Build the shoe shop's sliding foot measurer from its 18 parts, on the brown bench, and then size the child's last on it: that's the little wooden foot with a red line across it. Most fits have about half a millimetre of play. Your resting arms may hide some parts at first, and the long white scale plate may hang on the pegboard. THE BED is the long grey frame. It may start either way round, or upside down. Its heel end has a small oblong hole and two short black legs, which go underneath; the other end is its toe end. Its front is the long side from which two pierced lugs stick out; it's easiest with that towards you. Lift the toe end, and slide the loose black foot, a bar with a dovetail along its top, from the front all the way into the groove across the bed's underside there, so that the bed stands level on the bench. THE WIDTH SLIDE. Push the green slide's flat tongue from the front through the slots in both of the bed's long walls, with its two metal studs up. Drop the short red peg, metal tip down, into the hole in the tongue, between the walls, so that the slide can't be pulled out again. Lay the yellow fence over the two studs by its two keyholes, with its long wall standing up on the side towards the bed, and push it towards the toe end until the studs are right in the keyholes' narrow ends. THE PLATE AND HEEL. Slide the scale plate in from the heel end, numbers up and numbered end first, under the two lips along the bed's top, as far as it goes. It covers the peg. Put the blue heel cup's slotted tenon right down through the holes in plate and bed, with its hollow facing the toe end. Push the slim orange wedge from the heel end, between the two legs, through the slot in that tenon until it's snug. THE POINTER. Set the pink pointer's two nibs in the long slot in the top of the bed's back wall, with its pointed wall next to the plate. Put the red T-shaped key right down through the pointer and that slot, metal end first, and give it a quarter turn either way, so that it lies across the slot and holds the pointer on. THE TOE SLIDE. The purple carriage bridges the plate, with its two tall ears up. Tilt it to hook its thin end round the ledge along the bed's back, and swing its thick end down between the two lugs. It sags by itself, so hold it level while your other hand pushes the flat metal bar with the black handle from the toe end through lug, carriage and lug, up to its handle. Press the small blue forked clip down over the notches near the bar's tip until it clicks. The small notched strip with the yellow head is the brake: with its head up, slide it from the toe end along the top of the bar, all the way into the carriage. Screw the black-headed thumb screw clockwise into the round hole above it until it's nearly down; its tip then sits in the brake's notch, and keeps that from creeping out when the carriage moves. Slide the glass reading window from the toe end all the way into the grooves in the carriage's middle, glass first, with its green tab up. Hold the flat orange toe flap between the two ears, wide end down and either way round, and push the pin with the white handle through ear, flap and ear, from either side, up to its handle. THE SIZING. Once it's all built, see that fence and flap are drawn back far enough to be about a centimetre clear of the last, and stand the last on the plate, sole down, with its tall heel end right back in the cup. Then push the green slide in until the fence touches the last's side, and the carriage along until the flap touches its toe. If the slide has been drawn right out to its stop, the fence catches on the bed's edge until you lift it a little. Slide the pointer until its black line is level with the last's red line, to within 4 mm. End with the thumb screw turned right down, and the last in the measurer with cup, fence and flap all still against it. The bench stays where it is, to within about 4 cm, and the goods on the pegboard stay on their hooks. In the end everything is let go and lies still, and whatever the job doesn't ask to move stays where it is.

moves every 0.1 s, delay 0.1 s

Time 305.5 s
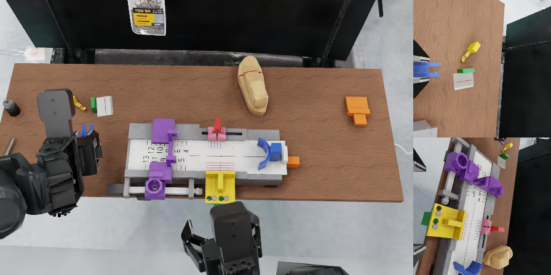C564 R499687300480561577597501524084e591638234 L437696341495573568600500507019e379629250

L490512478
L490514477
L493512480
L494509484
L495507487
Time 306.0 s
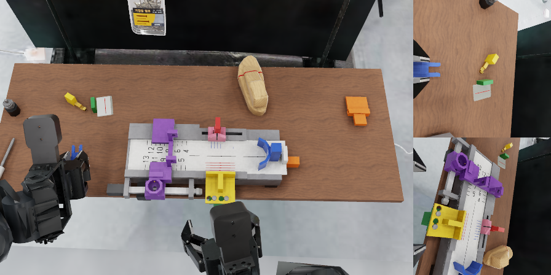C564 R499687300480561577597501524084e591638234 L432700332495573568600500508019e375628243

L498508492
L500509495
L500510496
L500509496
L500509496
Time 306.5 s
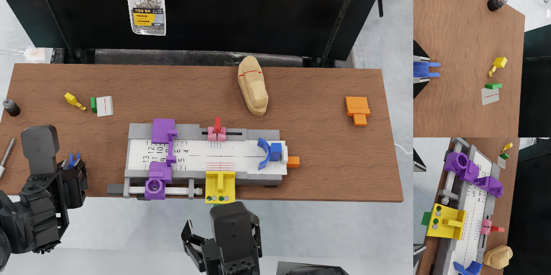C564 R499687300480561577597501524084e591638234 L431703329495573568600500507019e374628242

L500509497
L500507497
L500503497
L500502498
L500501498
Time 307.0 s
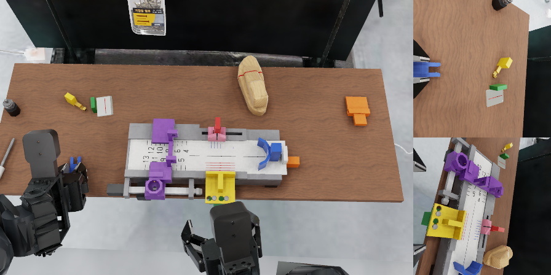C564 R499687300480561577597501524084e591638234 L431706329495573568600500507019e375629241

L500501498
L500501498
L501501499
L501501499
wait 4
L500501499499500500516
L500501499499500500516
L500500500500500500513
hold
hold
hold
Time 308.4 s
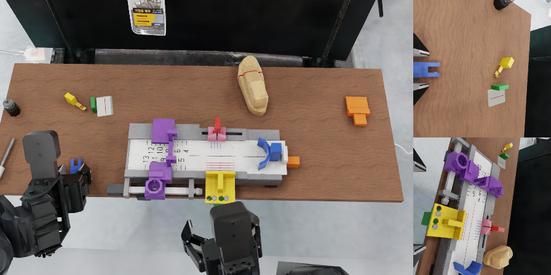C564 R499687300480561577597501524084e591638234 L431706328495574567600500507033e375629241

hold
L500497499501500500500
L500495499503500501500
L499496498509500502500
L500498496514500502500
L501503491515500501500
L501505492516500501500
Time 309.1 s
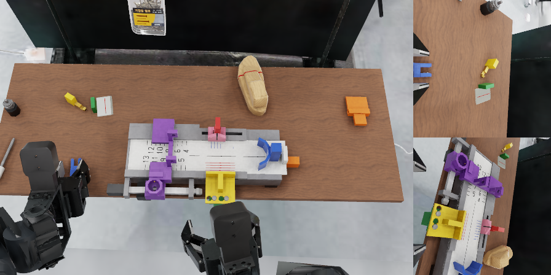C564 R499687300480561577597501524084e591638234 L431703329494560580600500507033e375631238

L500506492515500502500
L500506493514500502500
L499505494515500502500
L499505495515500502500
L499506494514500502500
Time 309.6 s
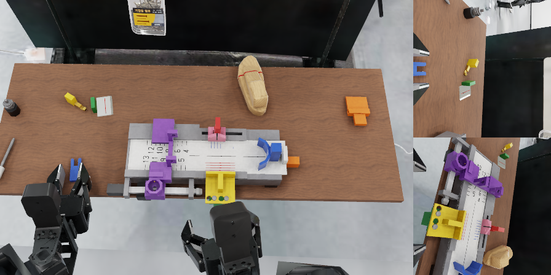C564 R499687300480561577597501524084e591638234 L431702328494532594600500507033e380638231

L499504495514499502500
L498505496508499501500
L498505498
L498501501
hold
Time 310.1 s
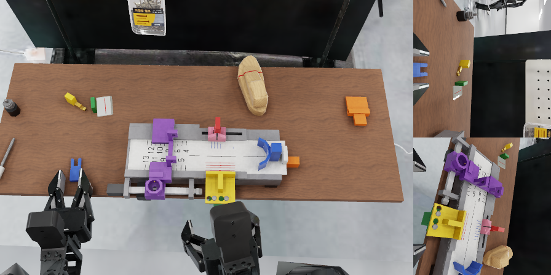C564 R499687300480561577597501524084e591638234 L431703326493517598600500507033e386644229

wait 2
L499502503
L499504504
L500505505
L500504506
L499502504500499500467
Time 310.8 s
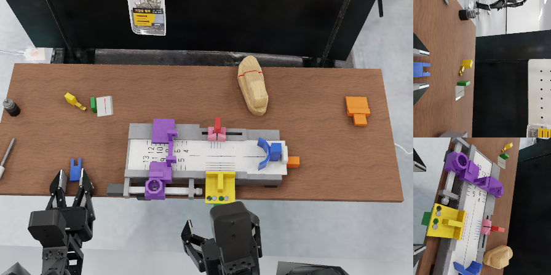C564 R499687300480561577597501524084e591638234 L431706327493517598600500507033e388645229

L499499502500499500467
L499499501500500500479
L500499501500500500482
L499500501500500501482
L499499501500500501482
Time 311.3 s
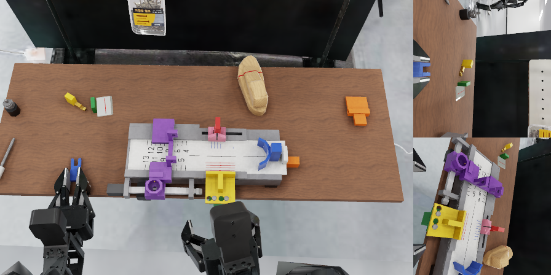C564 R499687300480561577597501524084e591638234 L431706328493517598600500508019e388645230

L499489501
L500479501
L501484502
L501494501
L499500501
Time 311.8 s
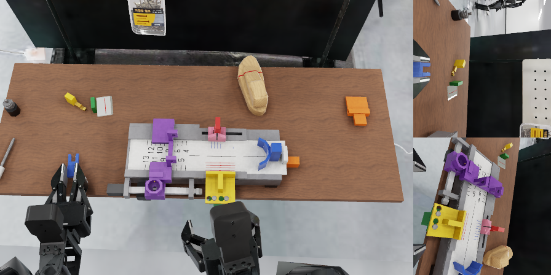C564 R499687300480561577597501524084e591638234 L431701328493517598600500507019e384642230

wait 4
L503490500493501499490
L506480499487502498490
L510474500485504497490
L512480500483504496490
L513481501483504497490
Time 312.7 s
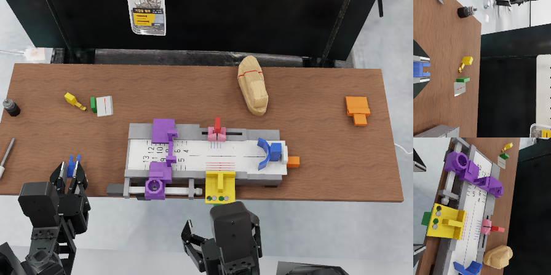C564 R499687300480561577597501524084e591638234 L433697327496538592600499505019e376634232

L514482501483504497490
L514482502484504497490
L515483502484503497490
L516484502484503497490
L517484503484504497490
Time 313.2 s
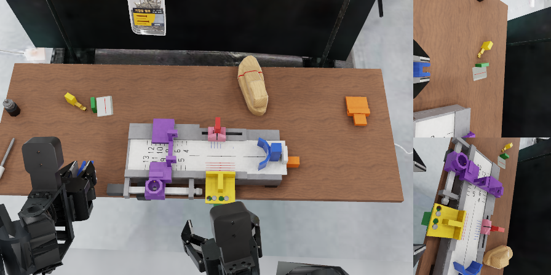C564 R499687300480561577597501524084e591638234 L440692324503568573600496500019e371625240

L517484503484503497490
L517485504484501496490
L517487504485498495490e514506520
L517488504485496494490e516508519
L518490501485494493490
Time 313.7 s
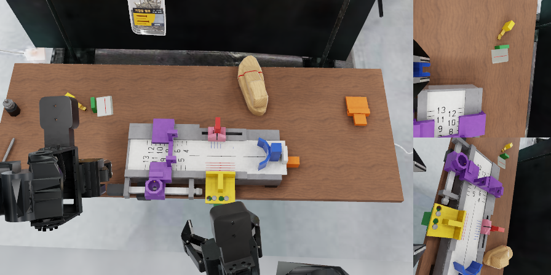C564 R499687300480561577597501524084e591638234 L449687322510588546599488501019e376625250

L517491502486492494490
L518493501486491494490
L518493501486490494490
L517493501486489495490
L518494500487488495490
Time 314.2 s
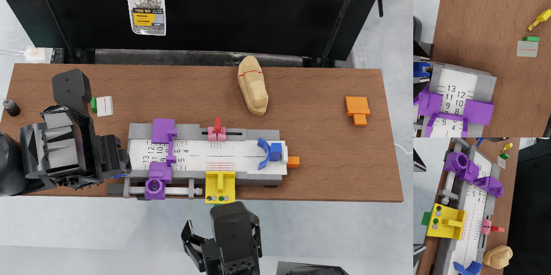C564 R499687300480561577597501524084e591638234 L458683321514597521596481521019e385628257

L518495500488486496490e512497516
L518495499488486497490e510494517
L517495499489486499490
L519497498490484498490
L519498497493483498490
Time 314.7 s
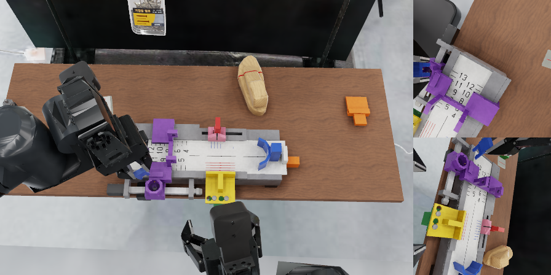C564 R499687300480561577597501524084e591638234 L467681320516599503585484550019e392629264

L519499496494482499490e509499509
L520499494495482499490e508496511
L517498497497483501490
L518499496497483500490
L518501495497482500490
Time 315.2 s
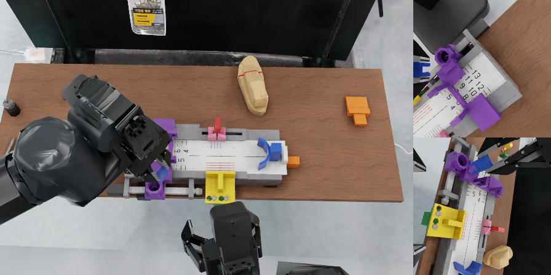C564 R499687300480561577597501524084e591638234 L476680319517599500563489577019e399631267

L516502495496482500490e515498511
L516501496497483500490
L515502498497482500490
L515505496496482500490
L512507497497482500490e519498510
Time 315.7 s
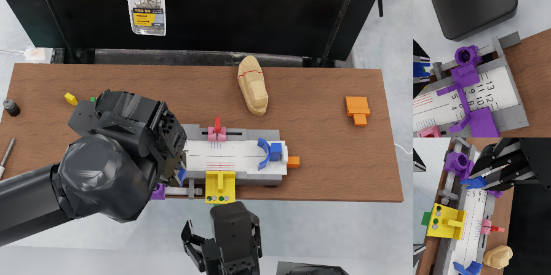C564 R499687300480561577597501524084e591638234 L483681317517598500532495595019e408632271

L512508497497482500490e519498509
L508509499498487501490
L506510499498493500490
L502510499499496500490
L502509498499496500490e502496504
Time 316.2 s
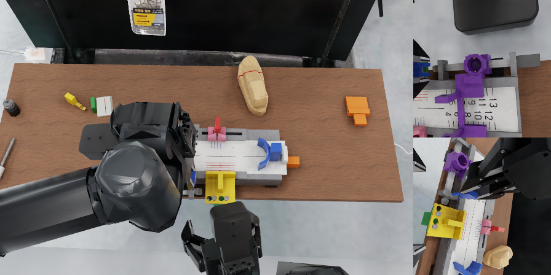C564 R499687300480561577597501524084e591638234 L488685317517599500509498600019e415632273

L502508498499496500490e501493506
L501505501500497501490
L502506500499497500490
L502506499
L501504498
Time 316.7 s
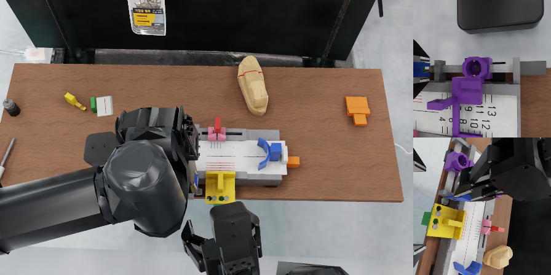C564 R499687300480561577597501524084e591638234 L488689316517599500503500600019e417632274

L500502499e499496503
Le499495504
L499498501
hold
hold
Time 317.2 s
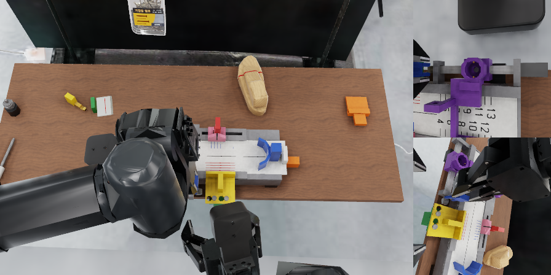C564 R499687300480561577597501524084e591638234 L489690316517598499503500600019e417631275

hold
L499503500500499501490
L498506500
L499504500
L500502499
hold
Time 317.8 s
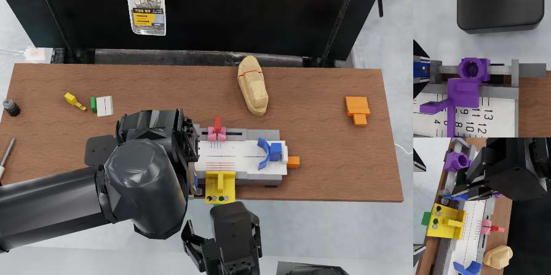C564 R499687300480561577597501524084e591638234 L488691316517599500502500600019e417631274

hold
L500502499
L500502499
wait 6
L500501501
L500502500
L500504500
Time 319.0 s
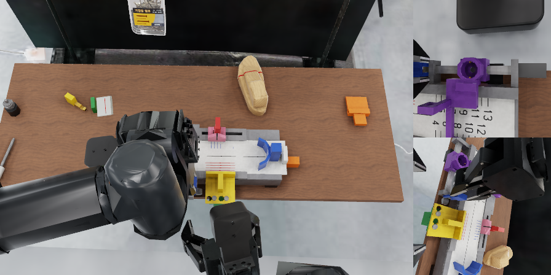C564 R499687300480561577597501524084e591638234 L488692316517599500502500600019e417632274

L501506500
L500505499
hold
hold
hold
